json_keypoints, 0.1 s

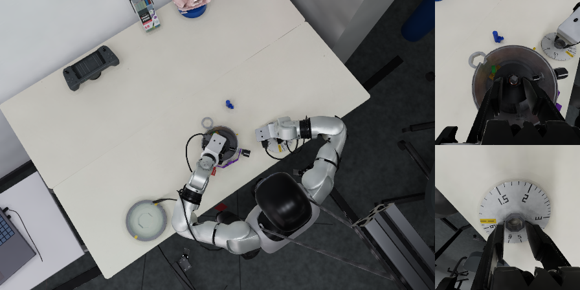R 221 -194 19, 0 -1 -100, 91 -41 0, 31. L 303 14 93, 33 -63 -70, -88 -47 1, 33. Camera 76 163 1440, 17 -10 -98, -56 -83 -1
{"right": {"points": [221.0, -193.1, 139.1, 197.9, -183.7, 19.0, 244.4, -204.3, 19.2]}, "left": {"points": [263.3, 89.8, 177.1, 279.9, 1.6, 93.1, 326.5, 26.7, 92.7]}}

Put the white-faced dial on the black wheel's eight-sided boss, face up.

{"right": {"points": [219.9, -192.5, 138.2, 201.7, -185.2, 18.2, 238.6, -201.6, 18.3]}, "left": {"points": [263.3, 89.7, 177.1, 279.9, 1.6, 93.1, 326.4, 26.5, 92.7]}}
